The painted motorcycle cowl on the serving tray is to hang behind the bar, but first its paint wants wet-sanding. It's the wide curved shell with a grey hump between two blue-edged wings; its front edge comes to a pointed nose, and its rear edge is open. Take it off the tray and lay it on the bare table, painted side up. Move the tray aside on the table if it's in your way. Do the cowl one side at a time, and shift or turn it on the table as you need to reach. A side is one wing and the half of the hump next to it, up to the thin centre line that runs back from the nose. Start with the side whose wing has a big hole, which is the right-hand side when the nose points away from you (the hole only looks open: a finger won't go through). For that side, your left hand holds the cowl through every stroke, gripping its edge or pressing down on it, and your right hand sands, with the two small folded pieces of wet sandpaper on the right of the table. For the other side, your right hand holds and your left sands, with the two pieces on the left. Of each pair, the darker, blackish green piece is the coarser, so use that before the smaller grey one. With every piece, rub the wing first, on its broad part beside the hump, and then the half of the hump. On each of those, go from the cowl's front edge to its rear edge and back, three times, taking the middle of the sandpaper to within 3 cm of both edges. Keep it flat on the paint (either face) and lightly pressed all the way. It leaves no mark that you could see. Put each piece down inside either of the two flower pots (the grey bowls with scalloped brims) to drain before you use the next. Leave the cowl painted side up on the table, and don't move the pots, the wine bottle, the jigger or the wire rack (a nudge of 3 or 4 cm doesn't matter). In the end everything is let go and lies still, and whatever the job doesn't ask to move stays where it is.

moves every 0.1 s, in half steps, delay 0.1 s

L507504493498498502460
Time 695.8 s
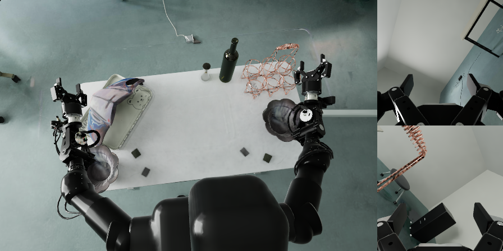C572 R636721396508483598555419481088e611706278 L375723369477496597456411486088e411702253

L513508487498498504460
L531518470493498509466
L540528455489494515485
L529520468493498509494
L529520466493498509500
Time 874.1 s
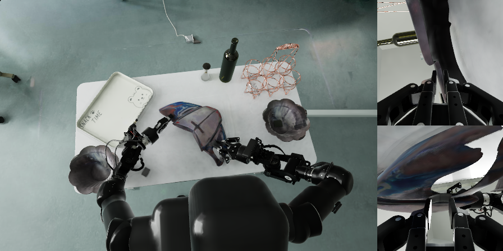C572 R534772311419544539450484415026e627704262 L483775345564521574524403506015e432727248

R485496483506488497490 L501520490496504506490
R485496483508488495490 L501520490496504506490
R485496485509488493490 L501520490496504506490
R485496483509488493490 L501520490496502506490
R485498485509488493490 L501520490497502508490
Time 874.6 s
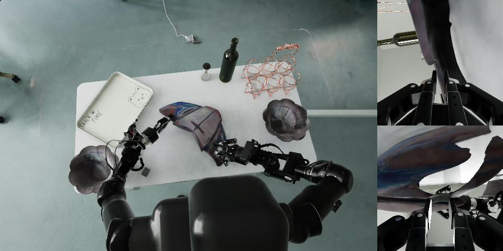C572 R531772306418546534458492409026e627703263 L482775345565520574523403506014e432727249

R487498485509488493490 L501520490498502506490
R487498483509488493490 L501520490496502506490
R487500483507490493490 L501520490496502506490
R489500487504492494490 L501520490496502506490
R491498489502492496490 L501520490496502506490
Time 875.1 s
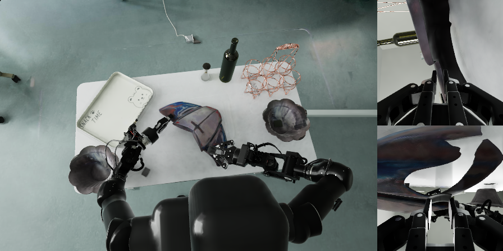C572 R528772303418549529467501406026e626702265 L482775345564521574524403506014e432727248

R491500489509494493490e493490517 L501520490496502506490
R491502489517494489490e492488519 L501520490496502506490
R491502487515494489490 L501520490498502506490
R493504491506496495490 L501520490498502506490
R495504494 L501520490496502506490
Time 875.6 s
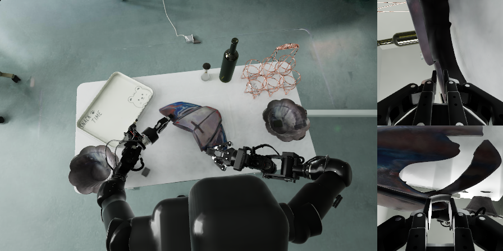C572 R527772301421552531471512405026e625700267 L482775345564521574524403506014e432727248

R498504498 L501520490496502506490
R500504498e495494512 L501520490496502506490
R500504498e495494512 L501520490496502506490
L501520490496502506490
R500504498 L501520490498502506490
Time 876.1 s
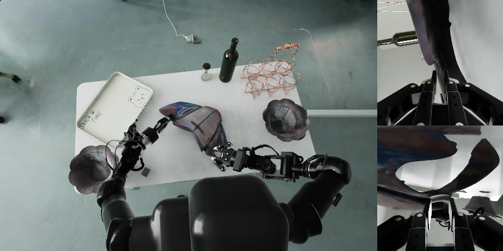C572 R526772300420552531471513405026e625700269 L482775345564521574524403507014e432727248

R500504498 L501520490498502506490
R500504498 L501520490496502506490
R500504498 L501520490496504506490
R500504498 L501520490496504506490
R500504498 L501520490498502506490
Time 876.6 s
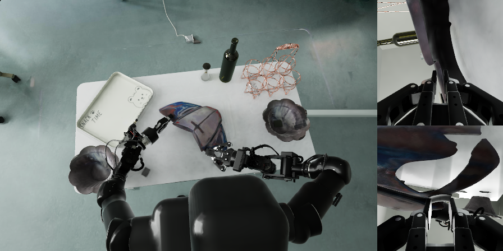C572 R526772300420552531471513405026e624700269 L482775345564521574524403507014e432727248

R500504498 L501520490498502506490
R500504498 L501520490498502506490
R500504498 L501520490496502506490
R500504498 L501520490496502506490
R504502504502506498490 L501520490496502506490
R507500509506512499490 L501520490496502506490
